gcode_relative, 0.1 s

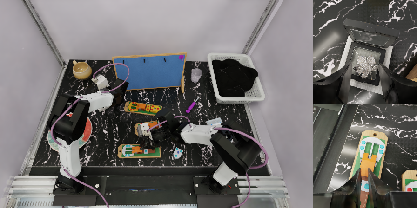R 162 29 69, -26 87 -42, 96 29 0, 8. L 443 252 54, 56 66 -49, 75 -66 -2, 44. Camera -124 -21 889, 54 -2 -84, 0 -100 2

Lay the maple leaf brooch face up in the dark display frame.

T1 G91 G1 X0.0 Y0.0 Z0.0 A0.0 B0.0 C0.0 S8.0
T2 G91 G1 X-0.3 Y0.0 Z-0.3 A0.0 B0.0 C0.0 S32.5
